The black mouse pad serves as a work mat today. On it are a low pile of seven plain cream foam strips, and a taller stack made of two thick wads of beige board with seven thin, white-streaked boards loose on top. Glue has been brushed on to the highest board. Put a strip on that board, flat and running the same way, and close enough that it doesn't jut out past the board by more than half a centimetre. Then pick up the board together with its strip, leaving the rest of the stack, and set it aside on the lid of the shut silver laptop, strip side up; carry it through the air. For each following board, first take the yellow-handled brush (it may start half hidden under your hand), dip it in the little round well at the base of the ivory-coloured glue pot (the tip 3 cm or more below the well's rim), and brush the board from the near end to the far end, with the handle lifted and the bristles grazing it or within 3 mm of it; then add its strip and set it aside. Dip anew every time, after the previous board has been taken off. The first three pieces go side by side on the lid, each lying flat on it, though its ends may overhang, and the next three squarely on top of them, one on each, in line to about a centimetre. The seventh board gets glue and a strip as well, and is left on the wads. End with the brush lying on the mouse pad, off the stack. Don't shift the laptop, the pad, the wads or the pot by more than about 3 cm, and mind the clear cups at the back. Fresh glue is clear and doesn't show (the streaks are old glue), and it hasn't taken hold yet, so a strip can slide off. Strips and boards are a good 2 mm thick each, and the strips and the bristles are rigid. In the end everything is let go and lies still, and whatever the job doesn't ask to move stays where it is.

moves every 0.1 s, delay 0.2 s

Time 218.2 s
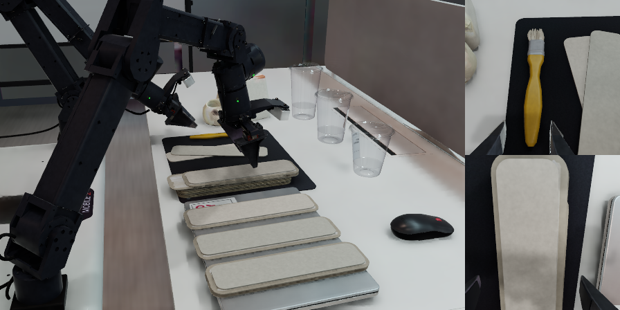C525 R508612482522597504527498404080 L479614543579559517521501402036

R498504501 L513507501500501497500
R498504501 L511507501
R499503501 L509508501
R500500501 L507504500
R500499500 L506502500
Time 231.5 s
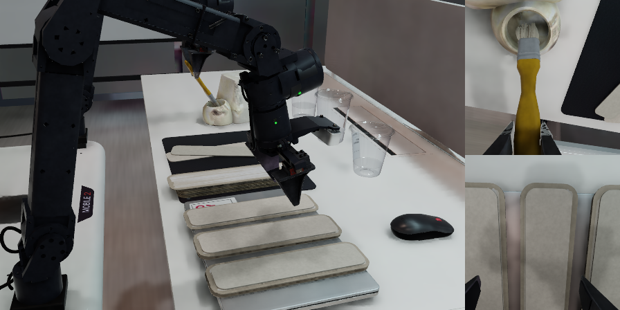C525 R522601428523597506527500404080 L475586568500600501542501409021

L488496471501510493490
L491502467500512495490
L493506465499513497490
L493506465499513497490
L492505465499513497490
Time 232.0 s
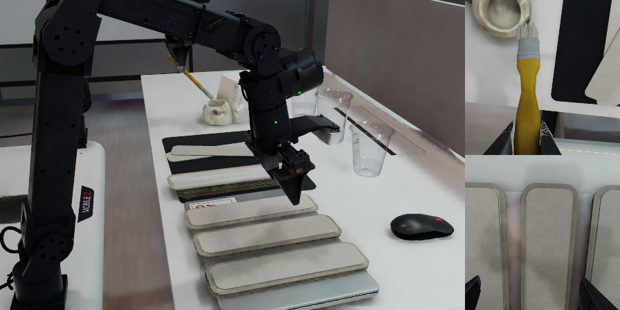C525 R522601428523597506527500404080 L468583555511599503528500404021

L492505465499513497490
L492505465499512497490
L492506465499512497490
L491506465499512496490
L491506466499511497490
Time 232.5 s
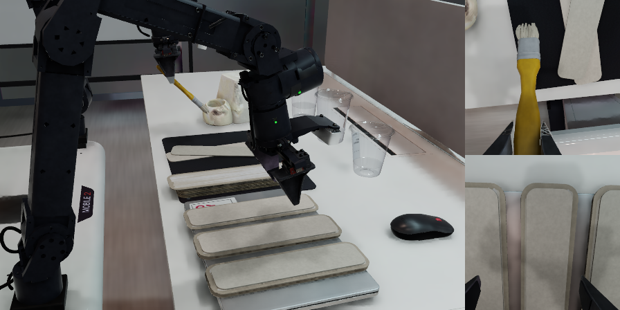C525 R522601428523597506527500404080 L464585537515599500505499400021

L492505466500511497490
L493506466500511497490
L492506466499511497490
L492506466499511497490
L492505466499511496490
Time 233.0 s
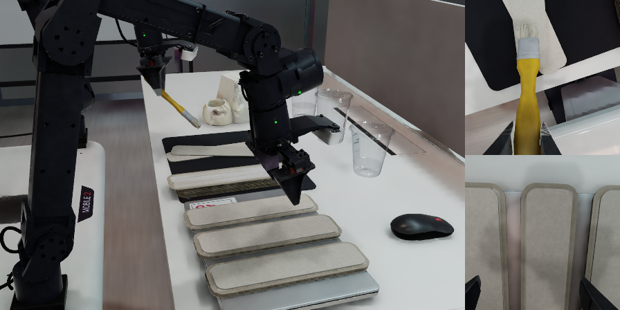C525 R522601428523597506527500404080 L459588520518598496483499401021

L492505465500511496490
L492505465500511497490
L492506465499511497490
L492507466499511497490
L492506465499511497490
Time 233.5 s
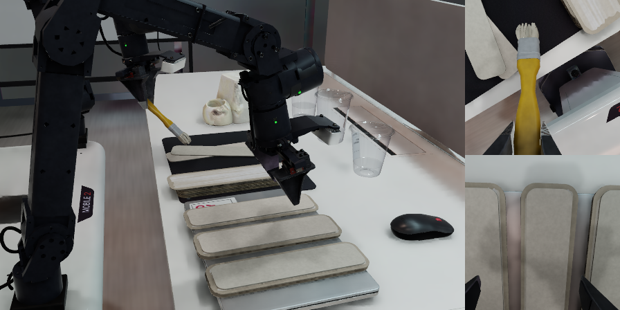C525 R522601428523597506527500404080 L454590503520598491463499407021

L497504478499506498490
L498505481499504498490
L497506479500505497490
L496507477499505498490
L497508482499503498490
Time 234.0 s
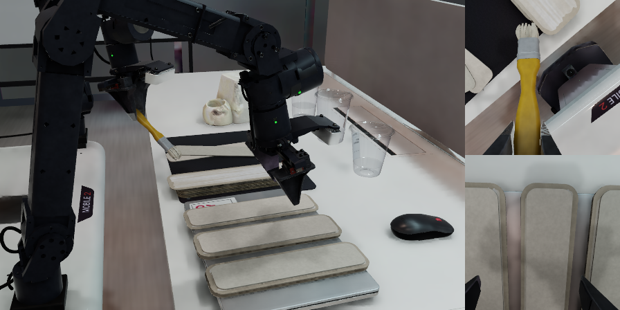C525 R522601428523597506527500404080 L451592491521597488450500413021

L499508487
L499507489500501499490
L500505491
L501504494
L501504494
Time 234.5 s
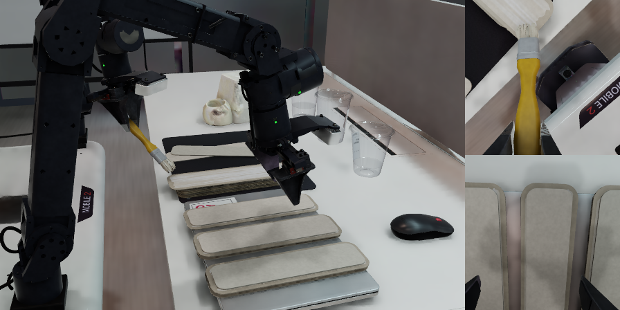C525 R522601428523597506527500404080 L449595485521597487446501416021

L500505493
L500506493
L500506493
L501504495
L501502497
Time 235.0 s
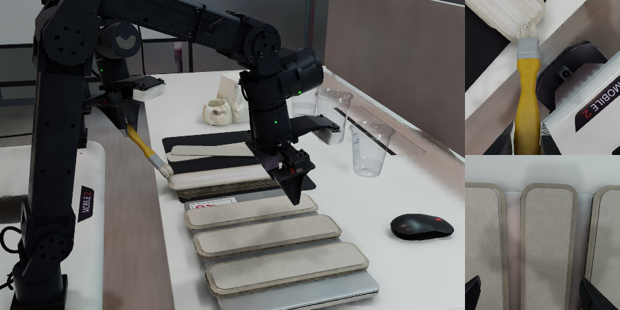C525 R522601428523597506527500404080 L448597483521597487446501416021

L502502499
L502502499
L502501499
L502501499
hold
hold
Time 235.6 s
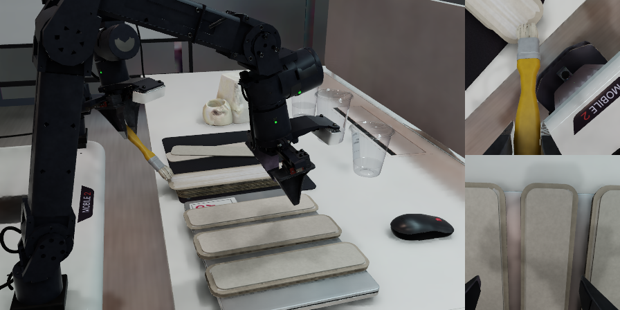C525 R522601428523597506527500404080 L448597482522597487447501416021

hold
hold
L503502501
L507504502
L513503503
L517502503
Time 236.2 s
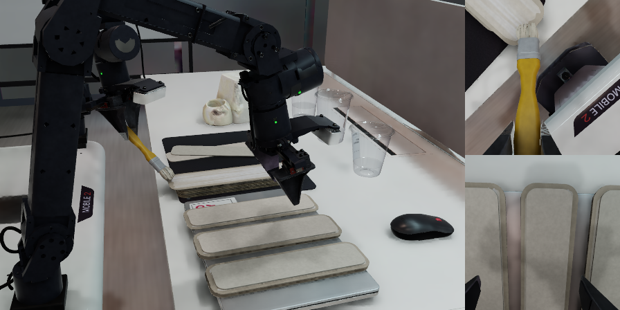C525 R522601428523597506527500404080 L450598483522597487447501415021

L524500504
L529499505
L533498506499503500490
L534498506499503500490
L535498505499503500490
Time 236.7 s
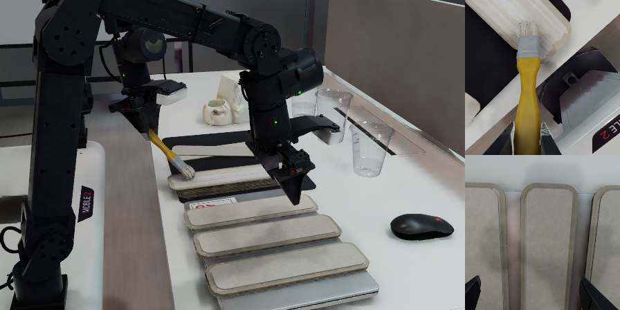C525 R522601428523597506527500404080 L462599487522597488448502414021

L535498505499503500490
L535498505498503500490
L535498506498503500490
L535498505498503500490
L535498505
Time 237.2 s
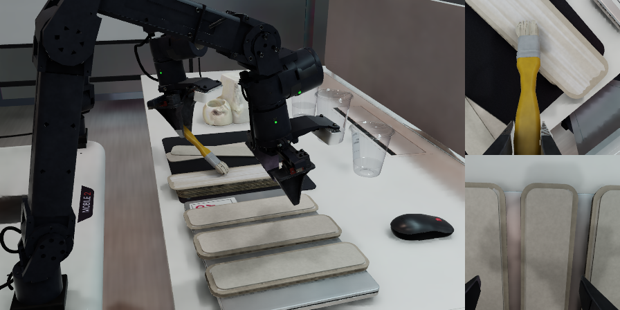C525 R522601428523597506527500404080 L479599492522597488448501415021

L532498505
L526497505
L517497503
L514498501
L512498500
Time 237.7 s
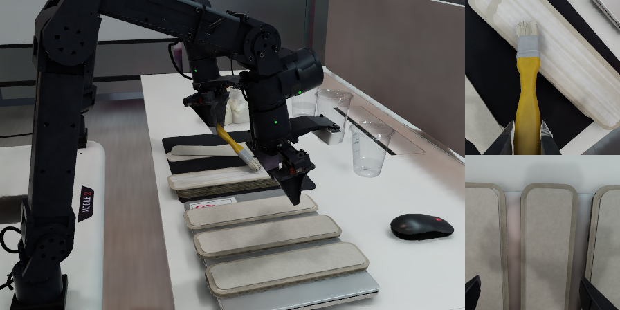C525 R522601428523597506527500404080 L495599496523597488448502415021

L511498500
L508498501
L506498500
L505498499
L506498499
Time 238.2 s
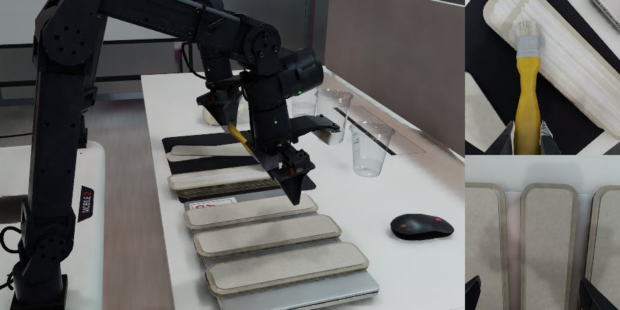C525 R522601428523597506527500404080 L500600497522597488447501415021

L505498499
L504498499
L503498498
L501498498
L500498498
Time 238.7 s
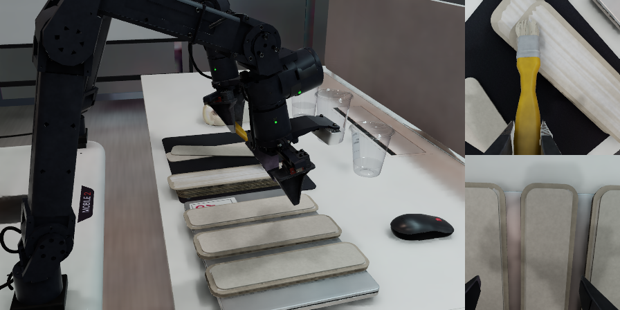C525 R522601428523597506527500404080 L503600498522597487447501415021

L499498498
L499498498
L498498498
L499498498
L499498498
L499498498
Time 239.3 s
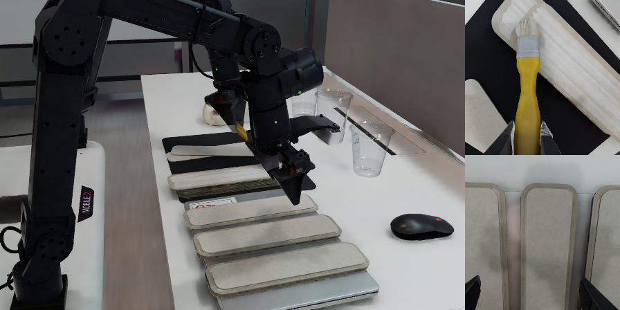C525 R522601428523597506527500404080 L503599498522597487446500416021

L500499499
hold
hold
hold
hold
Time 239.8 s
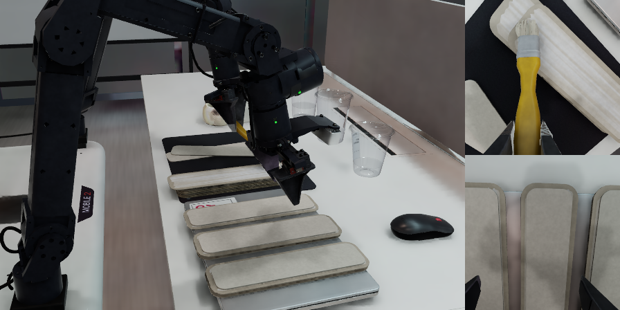C525 R522601428523597506527500404080 L503599497521597486446500416021

L499493501500499499490
L499485502
L495486514499493494490
L492490526498488489490
L493501533498485486490
L496507533497484485490
L496510532497484484490
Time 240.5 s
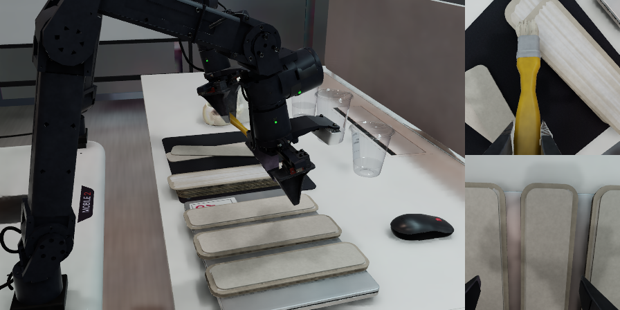C525 R522601428523597506527500404080 L498596505531594487455503411021

L497509531497484483490
L498508531497484483490
L498508532497484483490
L498508533497484483490
L497507533497484483490
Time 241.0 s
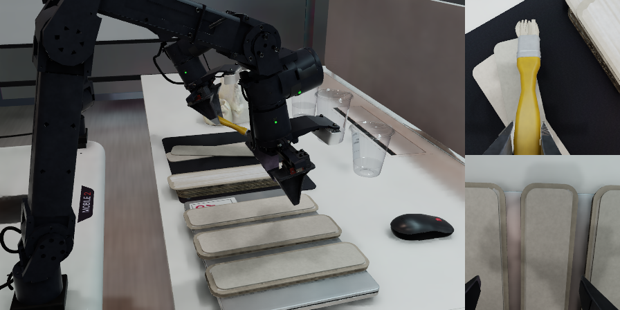C525 R522601428523597506527500404080 L493603520553585494478507403021

L497507533496484483490
L497506533496484483490
L497509532497485484490
L497511531498486484490
L499515525498488486490
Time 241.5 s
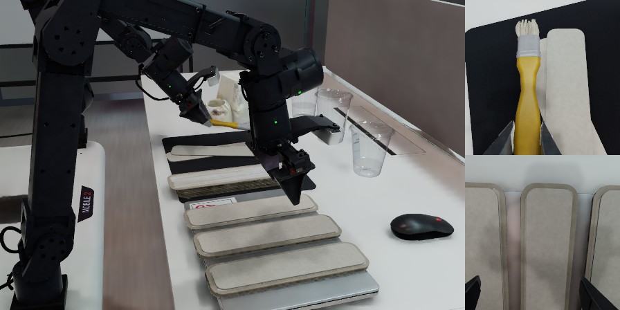C525 R522601428523597506527500404080 L487610535570571505503504400021

L501517519498490488490
L503516512499494491490
L504513508500496493490
L505509504500497494490
L505507503500498495490
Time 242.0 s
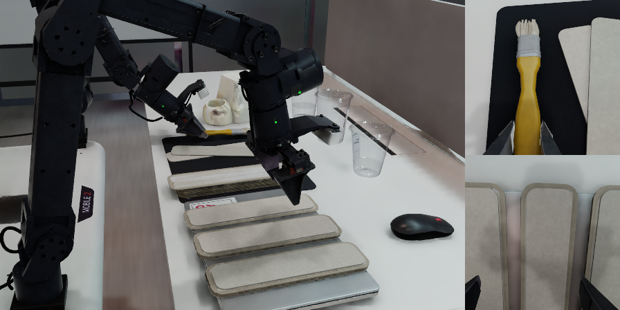C525 R522601428523597506527500404080 L485621543577563512515501401021

L504502503500498496490
L500502502
L498502502
L498502502
L498502502500499501514
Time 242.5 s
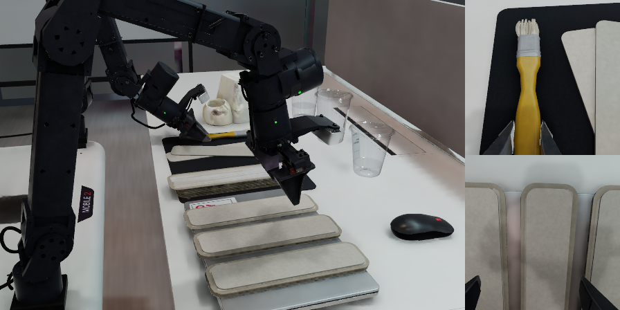C525 R522601428523597506527500404080 L487622543579560513516500401021

L498502502500499501512
L498502502500499501510
L498502500
L498502499
L498502499
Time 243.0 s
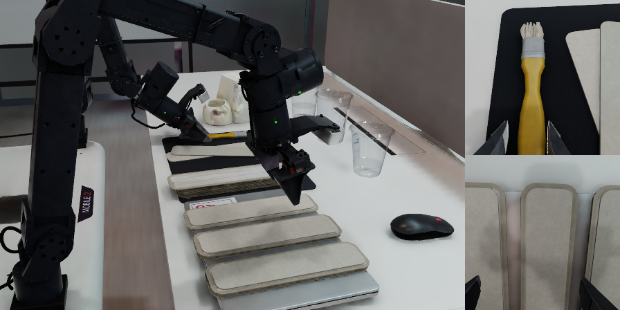C525 R522601428523597506527500404080 L486622544579559514517500402032

L499495500
L499488500
L503478495500502504507
L508471490500503507507
L510480484500505513500
L509493481500505518500
L509499479501505519500
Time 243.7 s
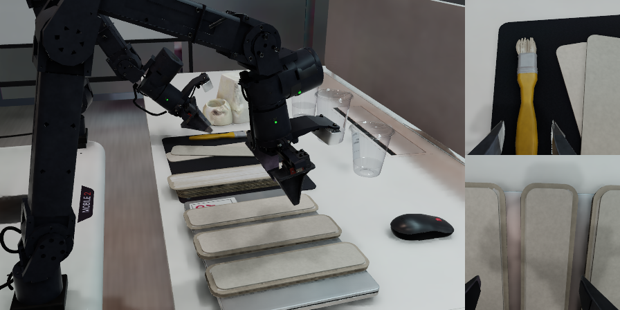C525 R522601428523597506527500404080 L489613540574567510513501401039

L510498479501506519500
L511497480501506519500
L510497481500505518500
L505498487500503511500
L504498489500503510500
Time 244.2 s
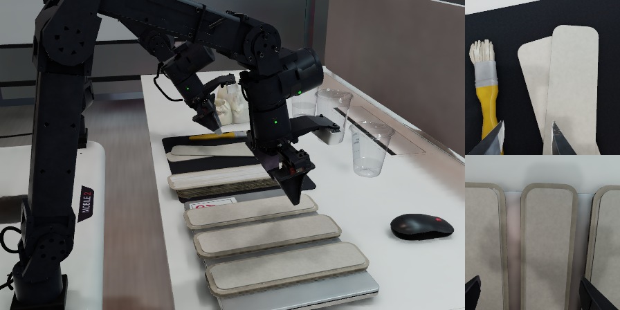C525 R522601428523597506527500404080 L495613530550586504502503400039

L507496488500503510500
L508495487499504509500
L504497491499503507500
L503497493500502506500
L505496492500502505500
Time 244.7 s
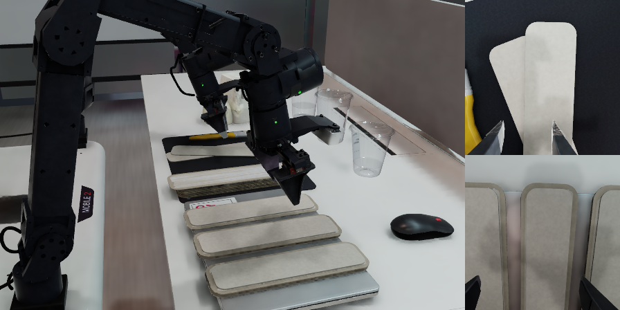C525 R522601428523597506527500404080 L497613526536593500497501400039

L505496492500502505500
L505496493500502505500
L505496493500503505500
L504496493500502503500
L502497496
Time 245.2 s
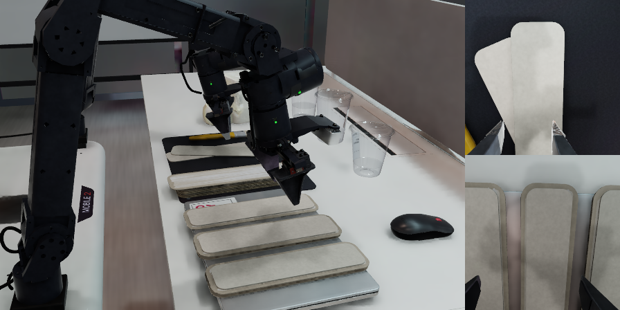C525 R522601428523597506527500404080 L499612523527596499494501400039

L502497498
L503497499
L503496499
L503496499
L503496499
L502497499
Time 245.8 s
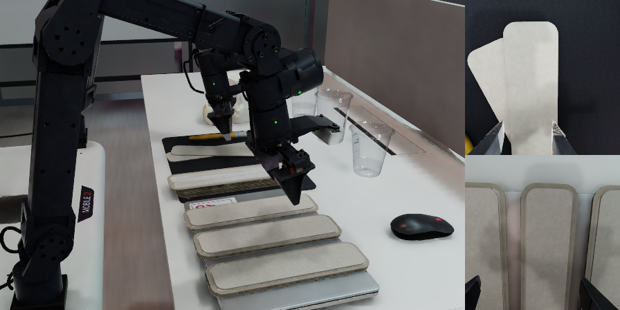C525 R522601428523597506527500404080 L499612522525597499494501400039

L501498500
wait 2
L497504500
L493509500
L490514500
L491514500
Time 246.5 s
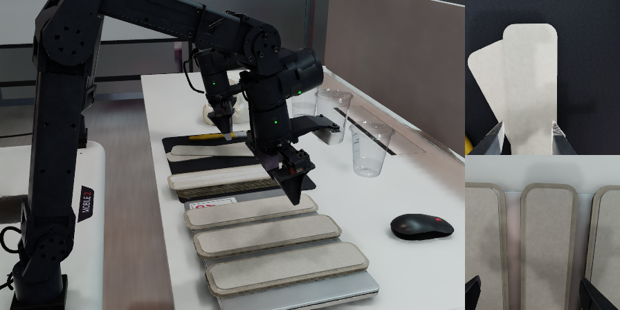C525 R522601428523597506527500404080 L498613521525597499493501400039

L494510501500499499500
L496507501
L497507500
L497507500
L498507501
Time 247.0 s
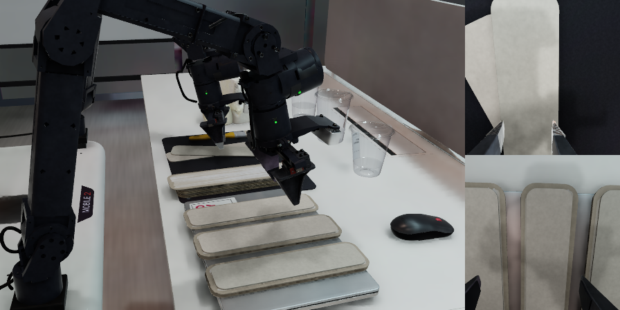C525 R522601428523597506527500404080 L494619521525597499493501400039

L499507501
L499506501
L500506501
L500507501
L500505501
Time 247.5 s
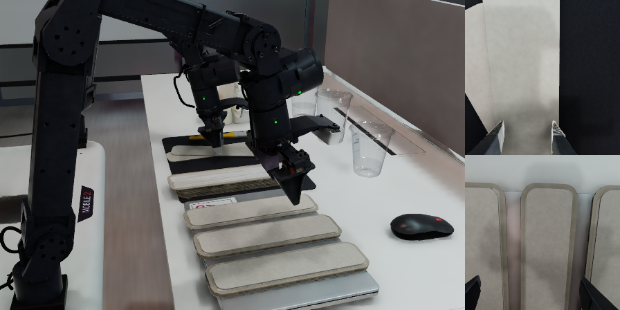C525 R522601428523597506527500404080 L493621521526597499493500400039

L499504501
L499503501
L499503501
L499503501
L499503501
L499502501
L500502501
L499502501
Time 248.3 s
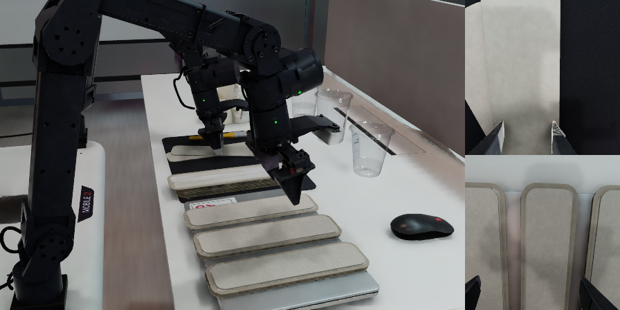C525 R522601428523597506527500404080 L494622521526596499494501400039

L499502501
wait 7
L500499501
L500497501
L499498501
L499498501
L499498501500499501534
L499498501500499501534
L499498500500500501520
hold
L501498500
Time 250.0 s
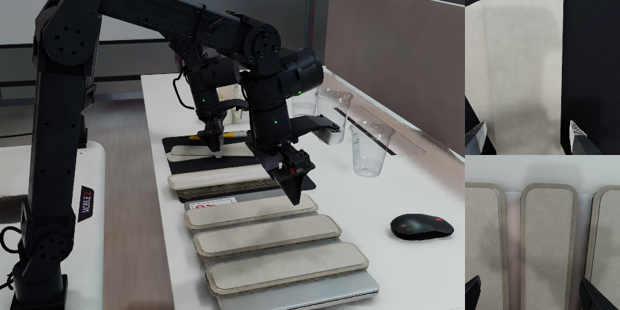C525 R522601428523597506527500404080 L493622521526597500494501400072

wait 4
L500501500
L500502500
L500503499
L500503499
L500503500
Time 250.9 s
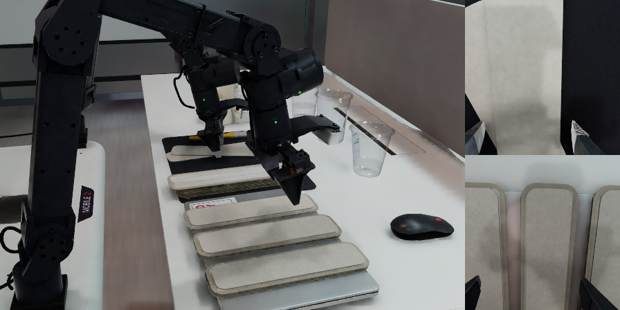C525 R522601428523597506527500404080 L493622521525597500494501400072

L500502500
hold
hold
hold
hold
L500501500500500500480
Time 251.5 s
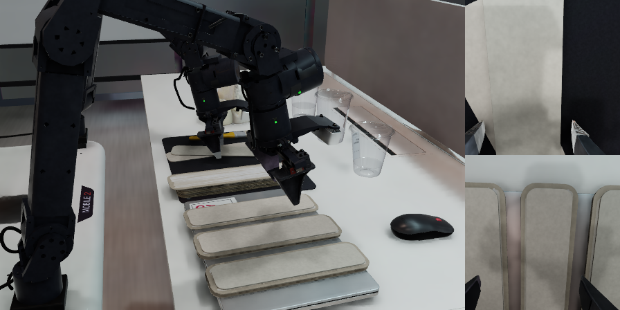C525 R522601428523597506527500404080 L493622521526597499494501400072

L500500500500500500480
L500500500500500500488
hold
hold
hold
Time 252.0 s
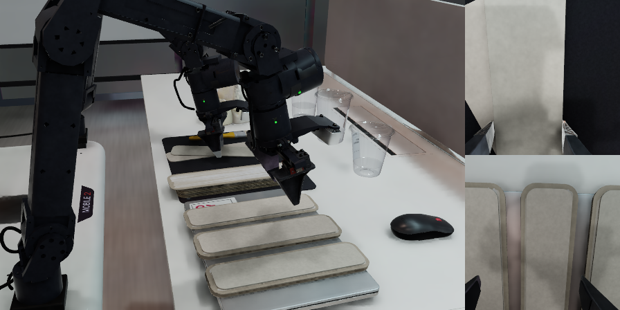C525 R522601428523597506527500404080 L493622521525597499494501400056

L500500500500500500506
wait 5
L500495500
L500491500
L500481498500499500500
L501472497
L501467490500495499500
L499468484500492500500
L499472478500488500500
L499476475500485500500
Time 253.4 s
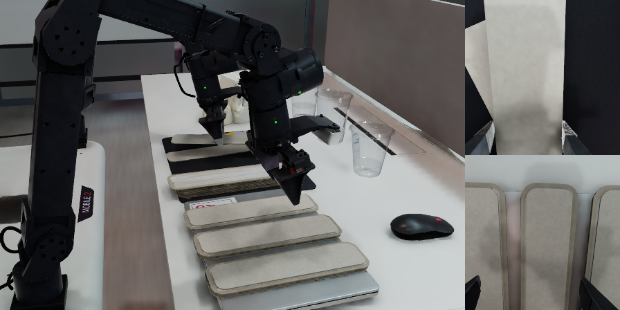C525 R522601428523597506527500404080 L494611517526597500498500400056

L500479475500484501500
L500483476501485501500
L499486481501487501500
L499488484501488500500
L500490489501490500500
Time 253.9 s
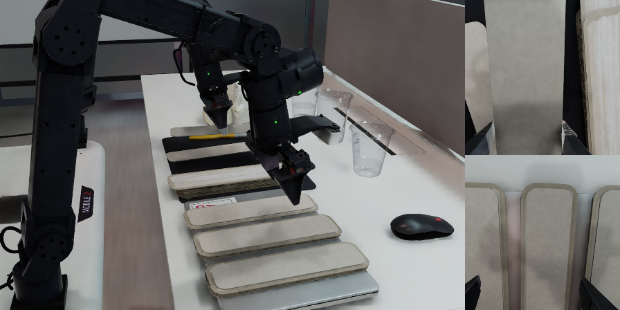C525 R522601428523597506527500404080 L496601504526597503517499401055

L500491492502492500500
L500495497502495500500
L499498501502497500500
L500499503
L501498502
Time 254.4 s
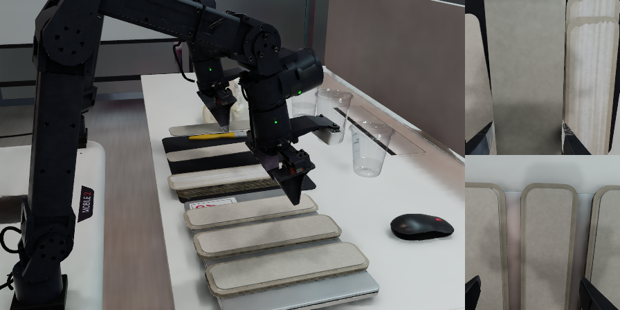C525 R522601428523597506527500404080 L496599500525597506526499403055

L501498502
L501498502
L500499502
hold
hold
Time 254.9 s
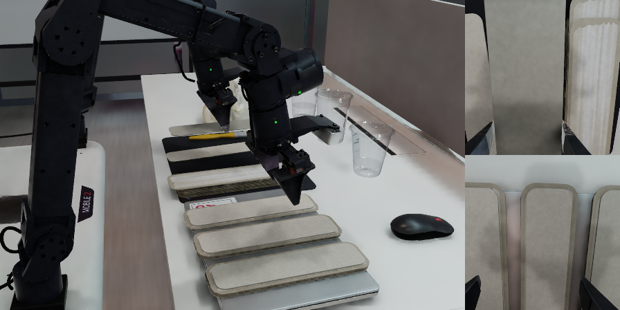C525 R522601428523597506527500404080 L496598500525597507527500404055

hold
L500503493
L501506487
L502512477
L503514471
L503516468
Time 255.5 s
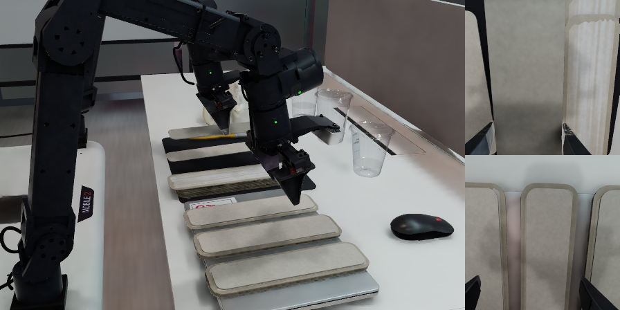C525 R522601428523597506527500404080 L496601496524597508526501404055

L504516468
L504518473
L504520477
L503520485
L503518490
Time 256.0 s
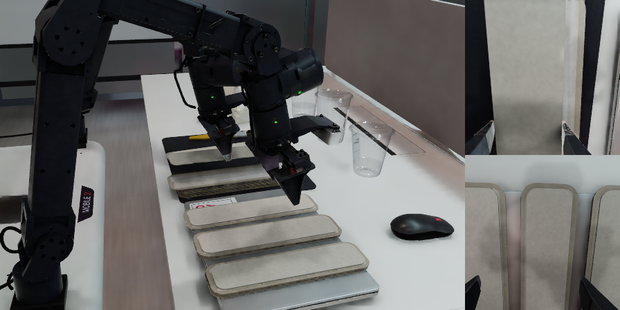C525 R522601428523597506527500404080 L497610482524597508526502403055

L503515495
L502514497
L501508499
L501504499
hold
